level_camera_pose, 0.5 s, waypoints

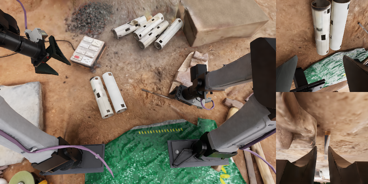R 190 622 222, -20 97 10, -34 3 -94, 18. L -327 452 290, 42 89 17, 82 -45 35, 78. Camera 661, 1 93 36, 100 -1 0
R548655305480597510466503406018 L418613322542589517582455535078

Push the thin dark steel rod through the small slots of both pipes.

R546658304480598506466499406018 L418613322542589517582455535079
